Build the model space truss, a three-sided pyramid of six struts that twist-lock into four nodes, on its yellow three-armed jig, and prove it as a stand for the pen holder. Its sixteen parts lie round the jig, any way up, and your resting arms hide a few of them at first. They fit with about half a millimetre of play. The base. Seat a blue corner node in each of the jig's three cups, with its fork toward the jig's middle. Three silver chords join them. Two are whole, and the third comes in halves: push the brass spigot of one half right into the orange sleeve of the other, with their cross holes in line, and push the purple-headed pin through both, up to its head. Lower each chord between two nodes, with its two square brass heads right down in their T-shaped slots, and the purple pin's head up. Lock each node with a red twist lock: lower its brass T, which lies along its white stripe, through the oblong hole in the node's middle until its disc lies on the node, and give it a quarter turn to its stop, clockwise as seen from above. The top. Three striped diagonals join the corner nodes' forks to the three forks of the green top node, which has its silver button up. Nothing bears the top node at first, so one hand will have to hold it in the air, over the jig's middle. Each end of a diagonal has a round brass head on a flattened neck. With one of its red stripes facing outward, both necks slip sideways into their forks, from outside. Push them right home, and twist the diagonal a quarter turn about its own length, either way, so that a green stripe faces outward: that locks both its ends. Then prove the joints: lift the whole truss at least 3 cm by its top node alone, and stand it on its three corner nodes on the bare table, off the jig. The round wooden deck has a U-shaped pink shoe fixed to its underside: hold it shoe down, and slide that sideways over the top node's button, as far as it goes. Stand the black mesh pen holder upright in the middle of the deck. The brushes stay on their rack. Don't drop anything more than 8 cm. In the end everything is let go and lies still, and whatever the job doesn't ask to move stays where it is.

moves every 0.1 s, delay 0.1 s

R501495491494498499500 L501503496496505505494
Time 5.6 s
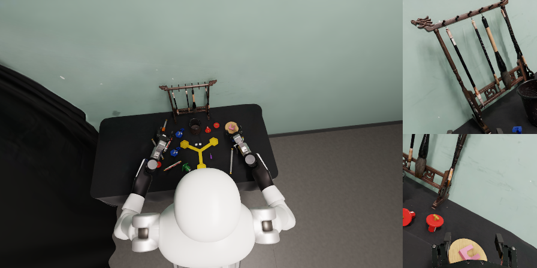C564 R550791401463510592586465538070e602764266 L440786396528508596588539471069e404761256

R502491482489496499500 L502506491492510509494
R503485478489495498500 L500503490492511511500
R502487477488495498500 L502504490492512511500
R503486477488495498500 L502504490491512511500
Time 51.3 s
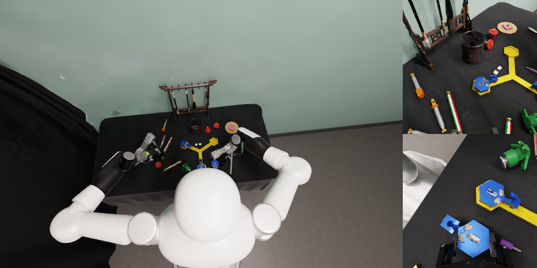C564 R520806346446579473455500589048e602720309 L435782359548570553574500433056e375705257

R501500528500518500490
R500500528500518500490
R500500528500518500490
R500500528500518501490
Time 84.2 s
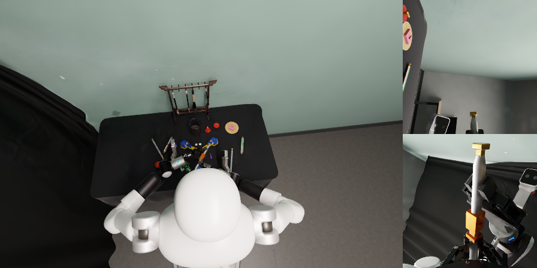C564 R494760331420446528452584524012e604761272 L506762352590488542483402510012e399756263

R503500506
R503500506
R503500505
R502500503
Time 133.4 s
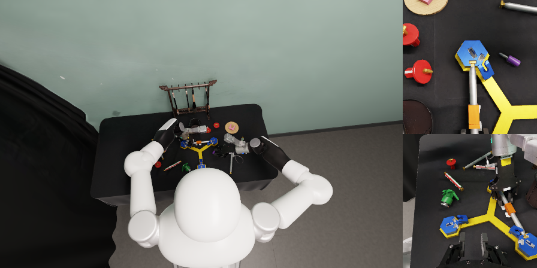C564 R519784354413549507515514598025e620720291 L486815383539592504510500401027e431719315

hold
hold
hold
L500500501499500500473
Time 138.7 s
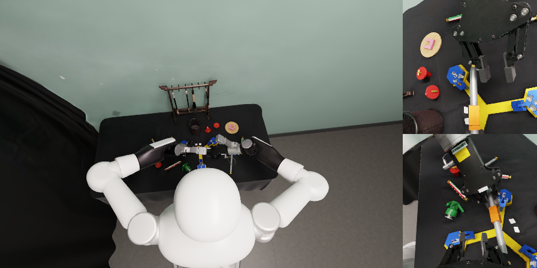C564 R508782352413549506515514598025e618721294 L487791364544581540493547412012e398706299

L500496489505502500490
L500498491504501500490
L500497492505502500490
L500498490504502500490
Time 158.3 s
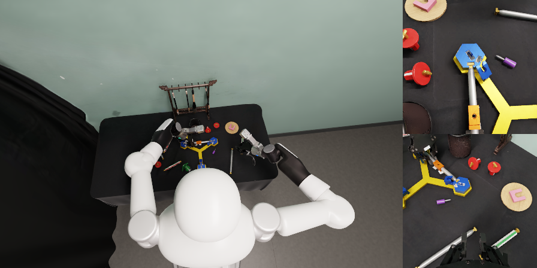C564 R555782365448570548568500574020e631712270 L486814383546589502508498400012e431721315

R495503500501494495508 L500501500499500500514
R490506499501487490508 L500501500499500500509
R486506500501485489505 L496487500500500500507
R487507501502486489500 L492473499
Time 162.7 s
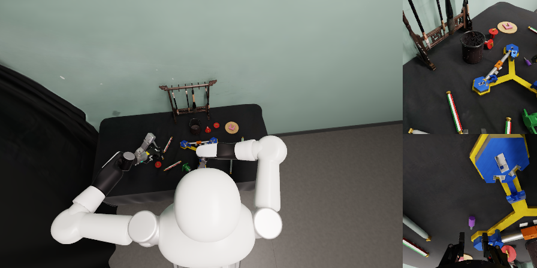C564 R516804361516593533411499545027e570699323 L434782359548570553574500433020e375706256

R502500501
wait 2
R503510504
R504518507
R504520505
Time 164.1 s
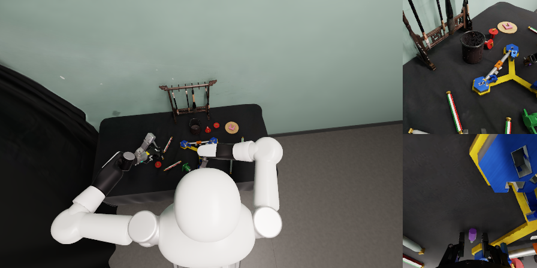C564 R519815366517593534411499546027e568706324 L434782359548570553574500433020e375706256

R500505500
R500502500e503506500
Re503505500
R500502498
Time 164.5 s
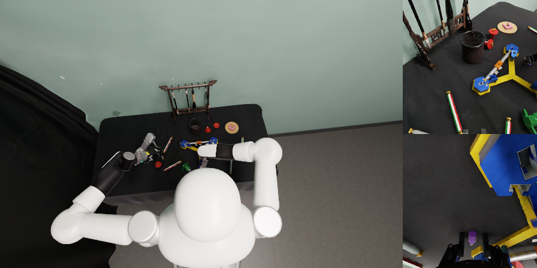C564 R519816366517593534411499545027e568707324 L434782359548570553574500433020e375706256

hold
hold
hold
R500500500499500500472 L499503502499496500508
R500500500500500500472 L497506503498491500508
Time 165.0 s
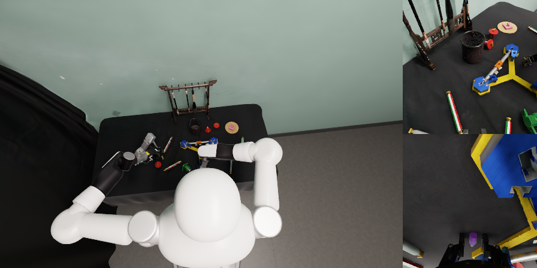C564 R519816366516593533411500545016e568708324 L434782360546570554576500435022e375706256

R500500500500500500484 L499507502497490500505
R500500499500500500489 L499507501497490500500
R499485500499501502489 L500506502498491500500
R497470501498502504489 L500505501498492500500
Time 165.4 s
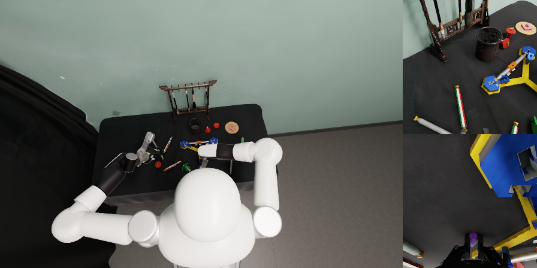C564 R519815365516593532411499546011e569706324 L432785361537573558585498448027e375707257

R497468505499502504490 L500504501499494500500
R495477506497505508490 L500504502499493501500
R492482506494509513490 L499505502498491500500
R492483510494511515490 L500505502497490500500
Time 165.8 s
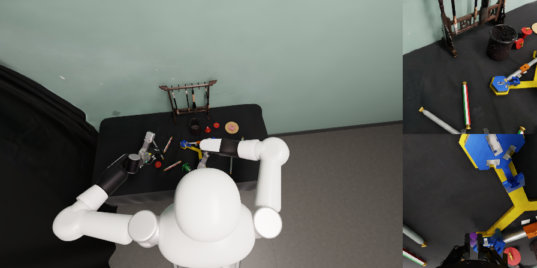C564 R516805366507597525415492553011e575703322 L431788362530574560591497459027e376707259

R492485510494511516490 L499505503498490500500
R492489509493511516490 L501505503498491500500
R493491509493511515490 L499506503498490500500
R492493509493511515490 L500505503498490500500
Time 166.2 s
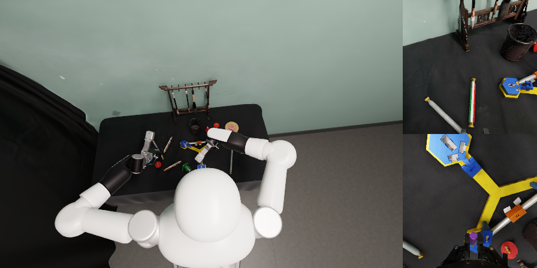C564 R512799370485598514430480568011e583706321 L429791363518577561597496476027e377709263

R492495508493511515490 L500506503498490500500
R492497508493511515490 L500505504498490500500
R492498508493510515490 L499505503498490500500
R493499508493510515490 L498505504498490500500
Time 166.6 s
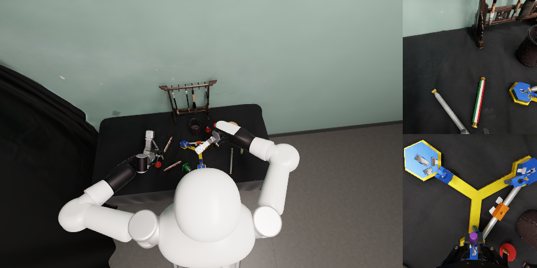C564 R508798372468594507444475579011e587710319 L428793364510579561599495490027e378710267

R493499508493511516490 L498506504498490500500
R493500508493511516490 L498506504498490500500
R493501508493511515490 L498506504498490500500
R493501508493511514490 L498505504498490500500
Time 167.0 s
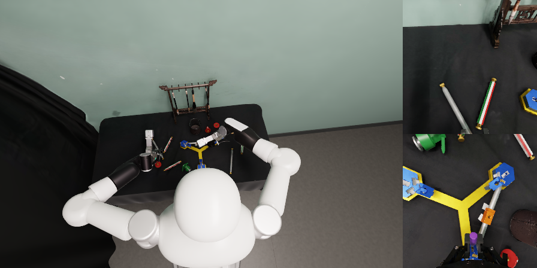C564 R504797375448585503463473589011e590717317 L426797365500581559600495506027e380712272

R492501508493510515490 L498505504498490500500
R492501508493510515490 L498506504498489501500
R493502507492511515490 L498506504498489501500e507511511
R493501507492511515490 L500506504498490500500e507512510
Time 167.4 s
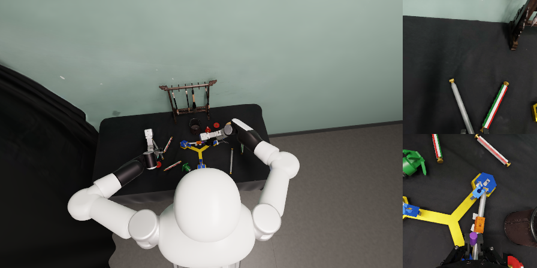C564 R500797377431572503482478596011e591724315 L425799367490583555597497522027e382714277

R494502508492511515490 L499507503497490499500
R493502508493510515490 L498506504497490500500
R492502507493510515490 L497505505498489500500
R491501506492510515490 L499506504498489500500
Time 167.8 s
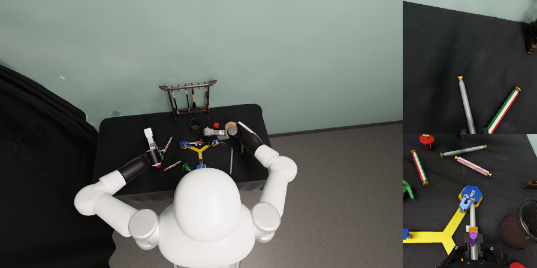C564 R496796380417555508500487599011e591731313 L424802368482585550593498538027e385718281

R492502507492510515490 L498506504498490500500
R495502504496506509490 L500503503499495500500
R497506501498503504490 L499501502500496500500
R497505503498503504490 L499501501500496500500
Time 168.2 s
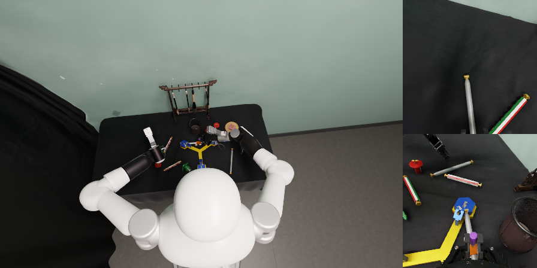C564 R494797382411544512511495599011e590737311 L423804368477586546588499547027e388720285

R497508503498503504490 L500502502499496500500
R497507502498503504490 L500502502499496500500
R497507502498503504490 L500501502499496500500
R498506502498502503490 L499501501499497500500
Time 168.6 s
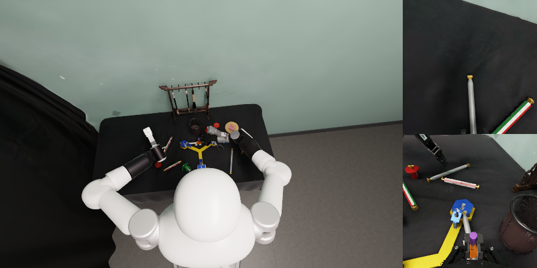C564 R493800383409539515515499599011e588739311 L422805369474587543585500552027e389721286

R499504501
hold
hold
hold
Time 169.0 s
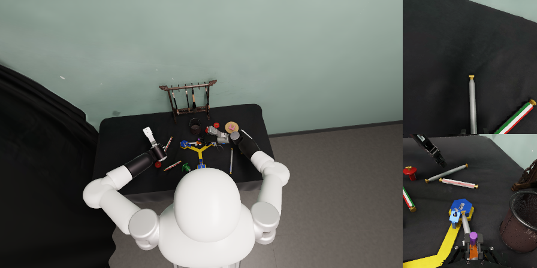C564 R493801383409538515516500599011e587741310 L422805369474587542585500553027e390721287

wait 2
R500503500501501500490
R500506499502501501490
R500505498
R501506499
R500506501
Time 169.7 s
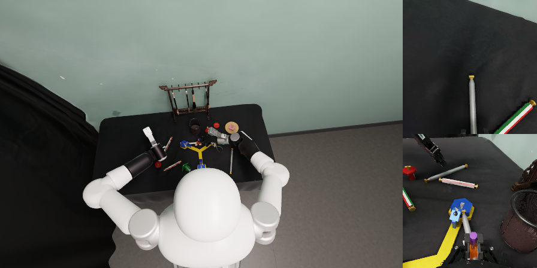C564 R493802383408536516517499599011e586742310 L422805369474587542585500553027e390721287

R500508500
R500508499
R500505499
R500503499
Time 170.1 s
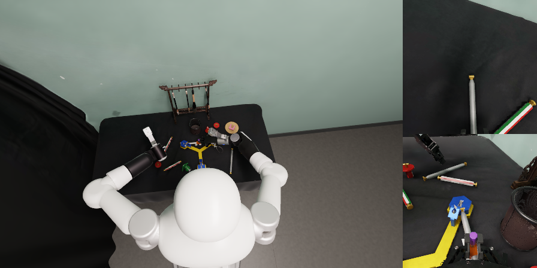C564 R493804383408536517517498598011e585743310 L422805369474587542585500553027e390721287

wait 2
R500502499
R499504500
R499506500
R500506499
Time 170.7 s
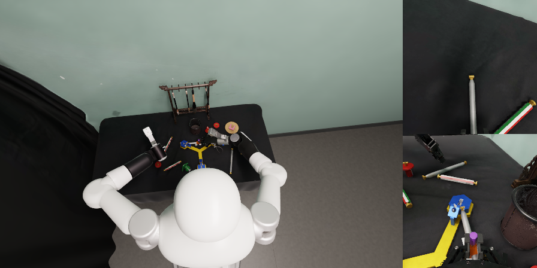C564 R493806383408537517517498599011e584743310 L422805369474587542585500553027e390721287

R500506499
R500506499
R500504499
R500502499
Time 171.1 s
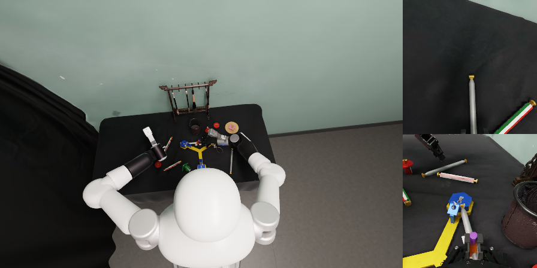C564 R493807383408537516517498599011e583744310 L422805369474587542585500553027e390721287

hold
hold
R500501500500500500514 L497511506
R500501500500500500509 L494521511
R500500500500500500507 L495518506
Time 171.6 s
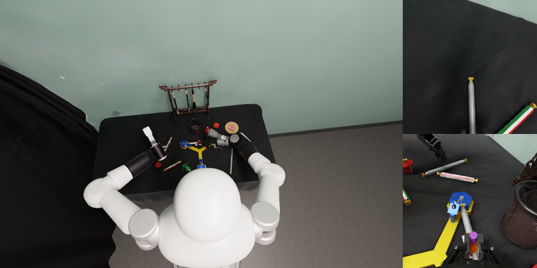C564 R493808383408537516517498599020e584744310 L421810372474587543585499553027e391722288

R506494499 L496515504
R512489498 L496514506
R514487499 L496515505
R508491501 L498509502
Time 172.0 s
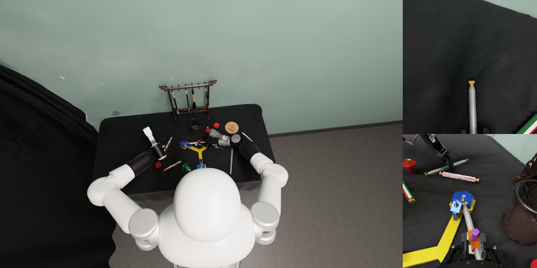C564 R496805382409537516517499599020e587743309 L420814374474587543584499553027e393724289

R505492501 L499505500e500507497
R505491501 L499503500e500506497
R507491502 L500503500
R506491501 L500502501
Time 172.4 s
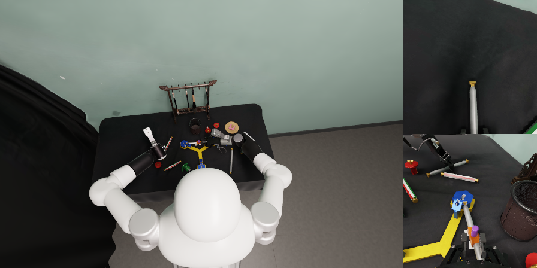C564 R499803382409537516517499599020e590741308 L419816374473587542585500553027e393726289

R505492500 L500502501
R505492501
R505492502 L500502501
R503494502
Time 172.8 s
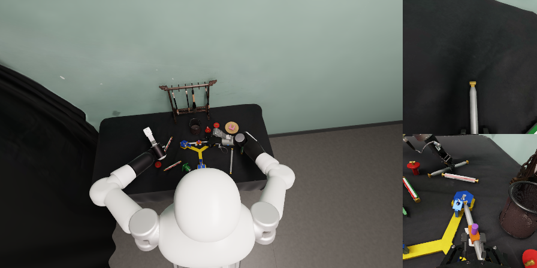C564 R501801381409537516517499599020e592740307 L419816375474587542584500553027e393726289

R501496502
R500497502
R500497502
R500497502
R500497502
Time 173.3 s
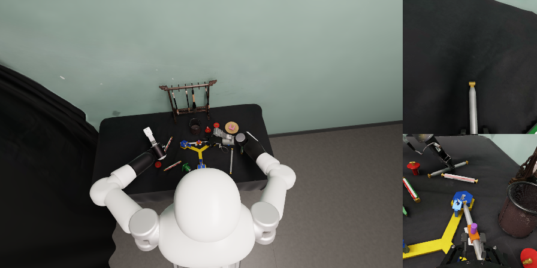C564 R501801381408537516517499599020e593740307 L419817375474587542585500553027e394727289

R500498501
hold
hold
hold
R513495495499504497500 L500500500500500500473
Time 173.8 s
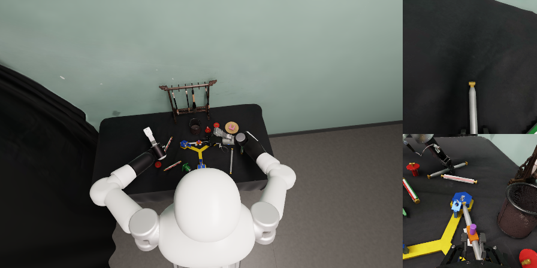C564 R501800381409537517518499598020e597738305 L419817375474587542585500553022e394727289

R527490491497508494500 L500500500500500500473
R531491490498508495500 L500500500500500500484
R529490489498508495500 L500500500500500500489
R531491487496509494500 L500500500500500500489
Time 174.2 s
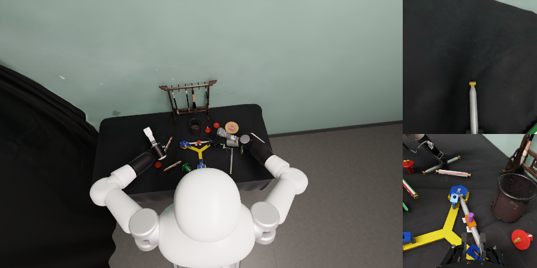C564 R513796378415546527531501595020e608733299 L419817375474587542585500553012e393726289

R529490490497508495500 L500500500500500500489
R528490490498508495500 L503486499500501500490
R530488489497509495500 L506472499500502500490
R528489490497507495500 L507469502501502499490
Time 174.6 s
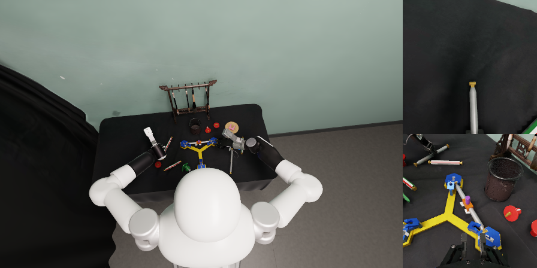C564 R525792374423554535542502591020e618727291 L421811374474587542586501551012e393725289

R527490491498507495500 L519479501502506499490
R527490491498508495500 L531489497501510500490
R529490491498508495500 L537492495500511500490e505505503
R517493495499505497500 L524494498500507500490e503504502
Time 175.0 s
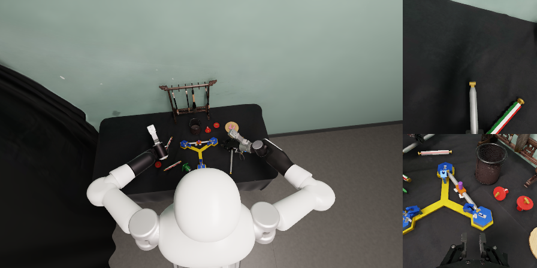C564 R536788371431560541552502586020e624721283 L431806373479587546591500541012e393724290

R517493494498505497500 L525496497500507499490
R523491491497507496500 L531495496501510500490
R529489492498508495500 L538493496501511500490
R518493495499505497500 L524495497500507499490
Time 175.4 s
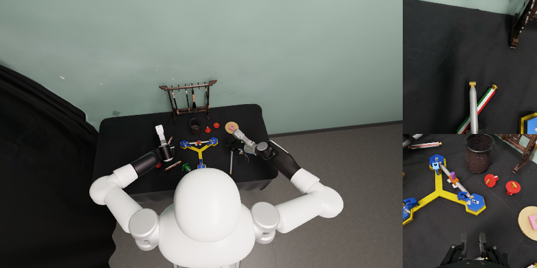C564 R545785368438565544560502580020e628717276 L443805372486587548596500529012e395725292

R518493494499505497500 L524494498500507499490
R523492491498507495500 L530493496500509500490
R529489491498508495500 L539492495501512500490
R517492495499505497500 L525495498501508500490
